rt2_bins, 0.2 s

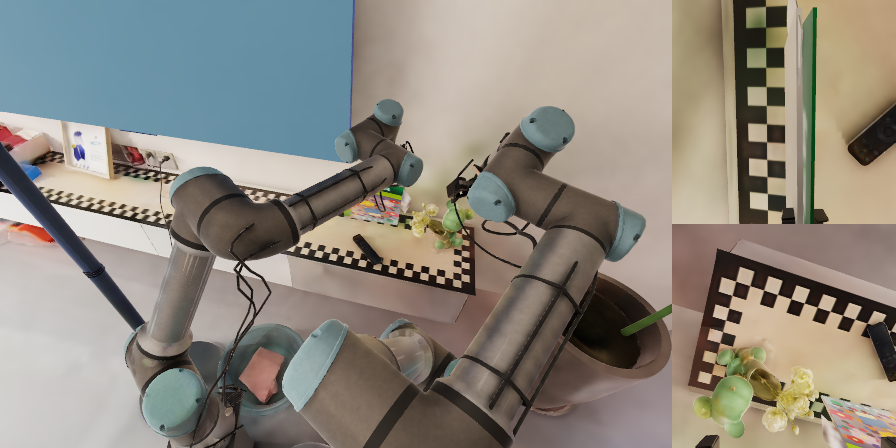R 374 -366 405, 47 1 -88, -1 100 0, 87. L 634 -157 246, 25 7 -96, -93 29 -22, 8. Camera -232 -19 951, 70 -2 -72, -3 -100 0

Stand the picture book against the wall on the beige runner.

0 128 128 128 128 128 128 0 128 128 127 128 128 128 255
